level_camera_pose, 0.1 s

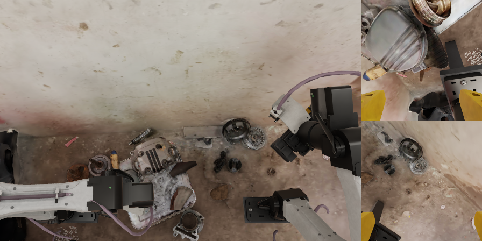R 274 636 213, -3 91 42, 70 -28 66, 94. L -211 797 72, -21 97 15, -30 8 -95, 69. Camera 893, -2 94 35, 100 2 0
R568659303497591542570472566094 L447699268479597515470508405069

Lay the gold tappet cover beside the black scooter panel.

L454700264475592529444511418070
